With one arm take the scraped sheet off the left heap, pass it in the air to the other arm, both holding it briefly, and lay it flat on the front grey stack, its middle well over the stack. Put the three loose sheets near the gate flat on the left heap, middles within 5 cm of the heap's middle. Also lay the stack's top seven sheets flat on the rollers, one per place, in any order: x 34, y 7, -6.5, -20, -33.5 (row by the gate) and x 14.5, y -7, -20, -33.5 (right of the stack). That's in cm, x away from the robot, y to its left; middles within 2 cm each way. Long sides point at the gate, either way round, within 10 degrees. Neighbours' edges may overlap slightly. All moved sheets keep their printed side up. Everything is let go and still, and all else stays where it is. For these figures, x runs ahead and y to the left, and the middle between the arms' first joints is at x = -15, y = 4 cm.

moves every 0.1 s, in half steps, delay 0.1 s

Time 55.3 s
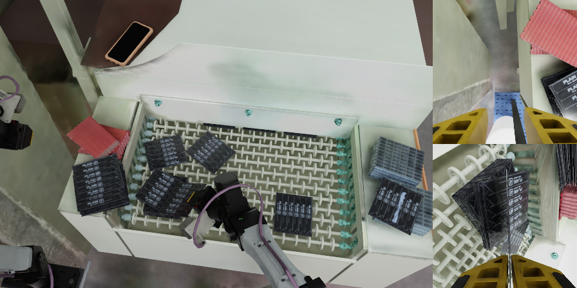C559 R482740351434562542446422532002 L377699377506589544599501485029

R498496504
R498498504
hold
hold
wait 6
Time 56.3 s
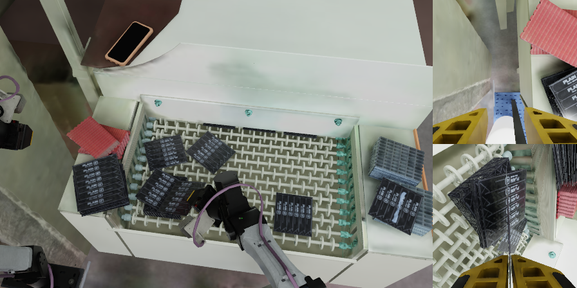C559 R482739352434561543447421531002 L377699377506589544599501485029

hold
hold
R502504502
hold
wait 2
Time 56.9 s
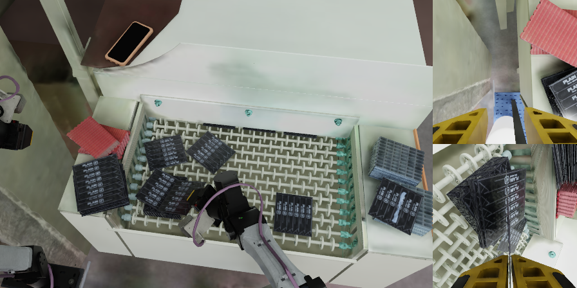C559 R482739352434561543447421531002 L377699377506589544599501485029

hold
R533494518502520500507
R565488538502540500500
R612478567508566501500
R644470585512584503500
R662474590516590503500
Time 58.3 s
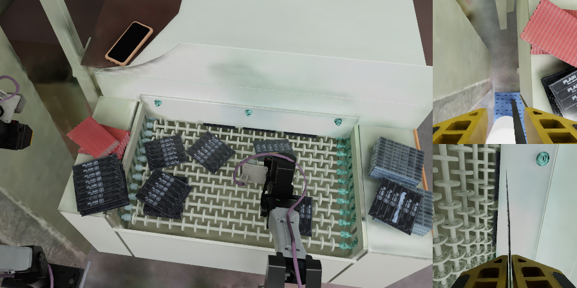C559 R547739388512550586500414551003 L377699377506589544599501485029

R600554558510528499500
R575548539506518500500
R558538530506514500500
R534520524510508497500
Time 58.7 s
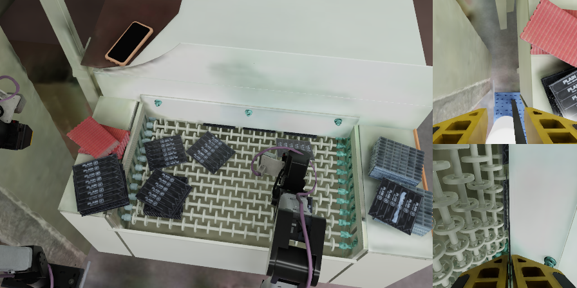C559 R560751393522552582507415552003 L377699377506589544599501485029

R517512519512504497500
R506518506512500497500
R503528490510500497500
R500548476502500498514
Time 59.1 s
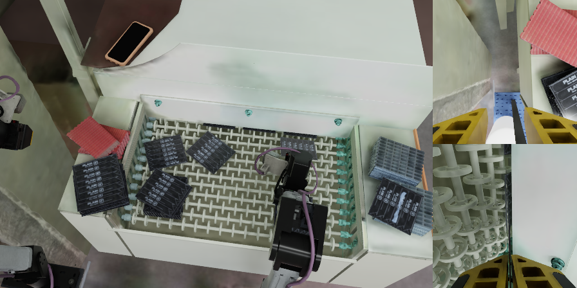C559 R563754396524549584507413549003 L377699377506589544599501485029

R498564466494500500505
R496558470490500503500
R496548472488500503500
R496532470490500503518
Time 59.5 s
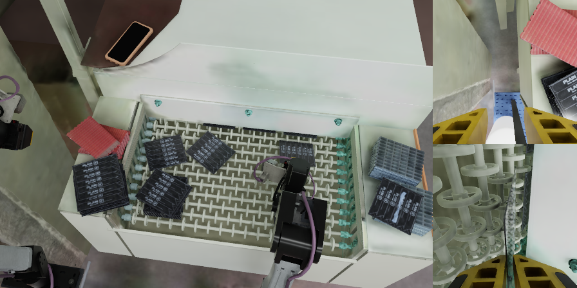C559 R562762393524551582507414551005 L377699377506589544599501485029

R494524464490500503518
R488532439484498503509
R483530417478496503500
R457516415472484504500
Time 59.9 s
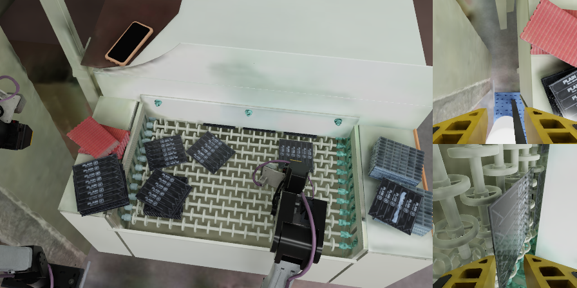C559 R561765389523555580508417555023 L377699377506589544599501485029

R433504422468472502500
R406480434468460500540
R383470431468450498540
R361466427466440498540
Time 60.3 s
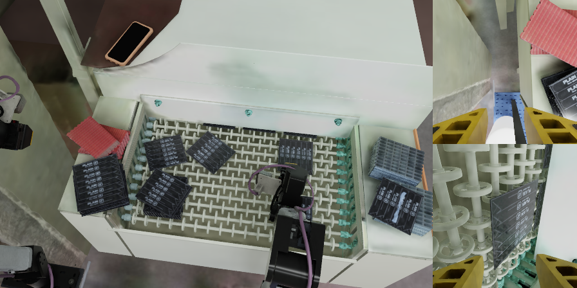C559 R554758381516560579502420560052 L377699377506589544599501485029

R355462425464436496531
R345472422462428496520
R338484416460422495505
R338502416461418492500
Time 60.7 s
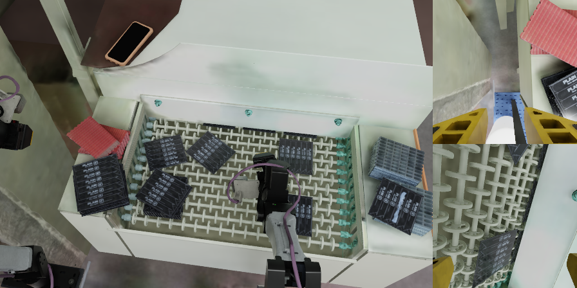C559 R527745375489566574477426563092 L377699377506589544599501485029

R343510420465418492500
R345510432474424494500
R346510442478428493500
R343520454482438495500
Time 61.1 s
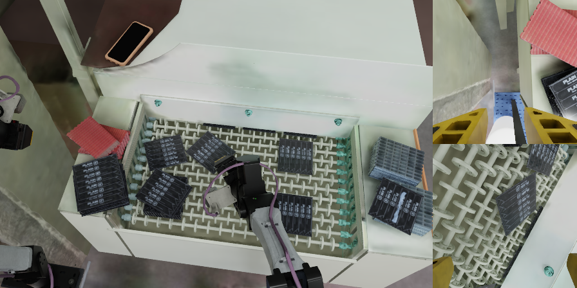C559 R505742369467573560453432556092 L377699377506589544599501485029

R343528460484448497500
R359540461486458497500
R377544464490468497500
R410542466490476497500
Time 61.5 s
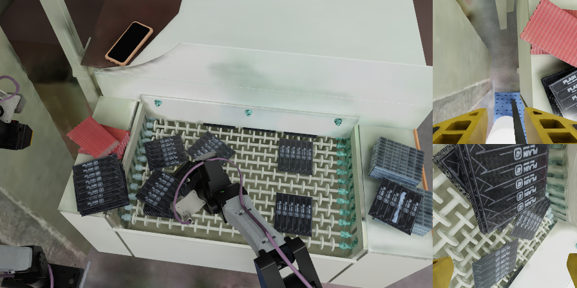C559 R479745364453577544437436544092 L377699377506589544599501485029

R432538466490480495500
R465524478492490497500
R485516485494494496500
R499510490
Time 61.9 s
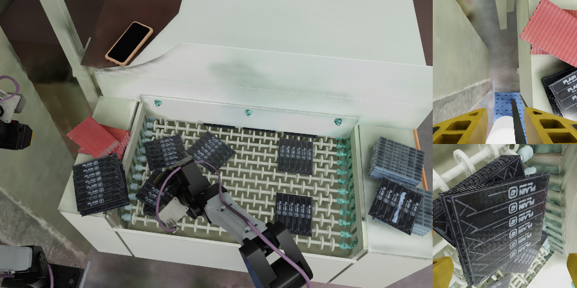C559 R467750360450578536432438540092 L377699377506589544599501485029

R501510490
R501510490
R501512490
R501512490
R501510490
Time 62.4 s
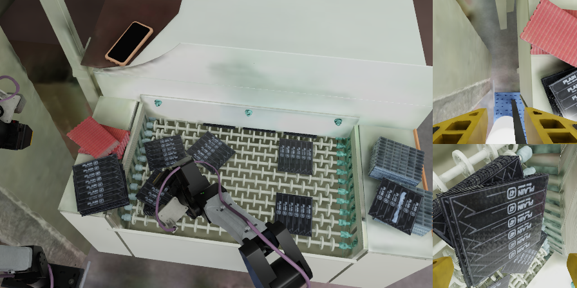C559 R467750360449578536432438540092 L377699377506589544599501485029

R501508490
R501506492
R502504494
R502502496
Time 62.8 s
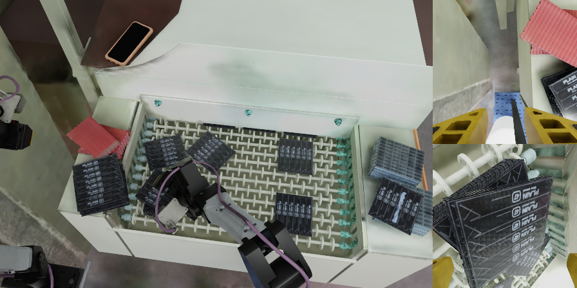C559 R467751360450580535431439540092 L377699377506589544599501485029

hold
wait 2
R504520502500500494500
R508538503497500488500
R510556505495500482500
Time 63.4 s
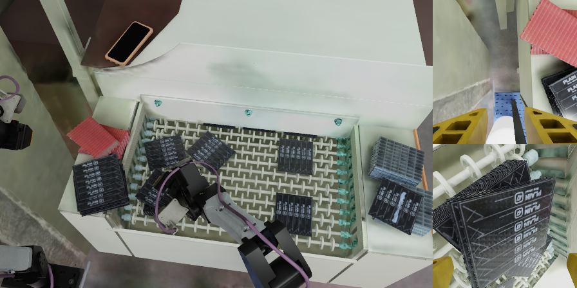C559 R468753359451581533430441541092 L377699377506589544599501485029

R515562509497500480500
R513558509497500480500
R511552511499500482500
R505540512499500486500
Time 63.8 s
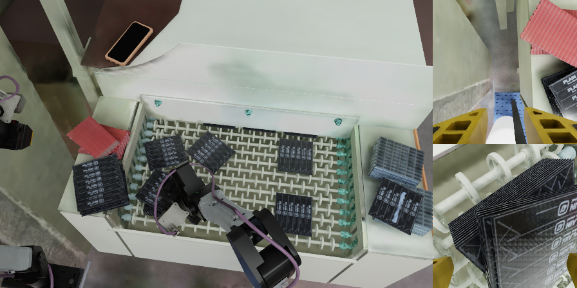C559 R469762359459587528425450544092 L377699377506589544599501485029

R501530510499500490500
R504520504502498494500
R512518493502496496500
R535518478500494496500
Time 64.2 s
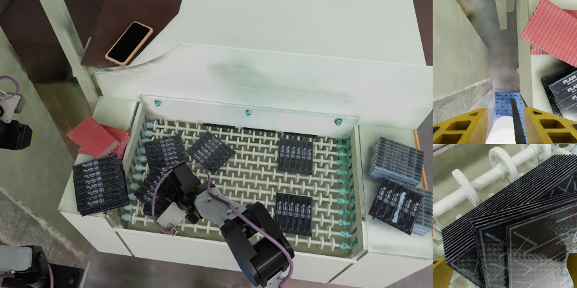C559 R468765360461587528424452544092 L377699377506589544599501485029

R554518465498492494500
R575516449496494492500
R587514442494496492500
R585516445489500491500
